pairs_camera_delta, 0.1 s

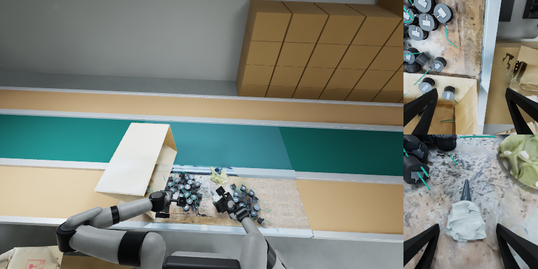R 105 407 1193, -45 6 89, 78 -46 42, 75. L -189 384 999, -4 66 75, -2 75 -66, 89. Camera 1165, 2 -68 -74

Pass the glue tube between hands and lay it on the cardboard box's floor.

R: position x=+0 y=+0 z=+0 rotation rx=+0.1 ry=+0.0 rz=+0.0 grip=+1
